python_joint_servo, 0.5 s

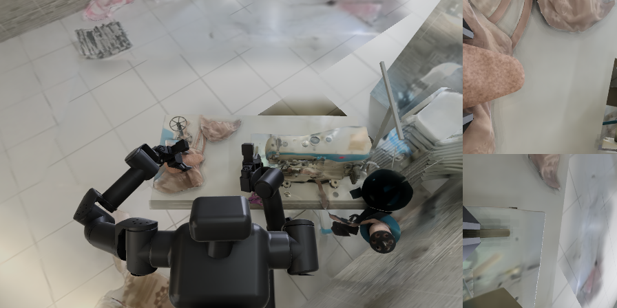R joints -2 -2 16 -133 -50 82 -73, 413 -132 143, 70 -22 -68, -8 -97 23, 8. L joints -26 56 -42 -110 15 42 -49, 423 194 69, 16 -53 -83, -96 -28 -1, 74. Camera -26 -41 1274, 37 2 -93, 1 -100 -2
right.servo_j([-0.028, -0.034, 0.271, -2.319, -0.881, 1.426, -1.278])
right.gripper.move(0.008)
left.servo_j([-0.458, 0.982, -0.726, -1.922, 0.270, 0.727, -0.863])
left.gripper.move(0.074)

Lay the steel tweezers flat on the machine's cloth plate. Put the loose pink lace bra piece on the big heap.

right.servo_j([-0.066, -0.109, 0.291, -2.258, -1.001, 1.344, -1.341])
right.gripper.move(0.000)
left.servo_j([-0.456, 0.981, -0.728, -1.904, 0.265, 0.708, -0.865])
left.gripper.move(0.058)
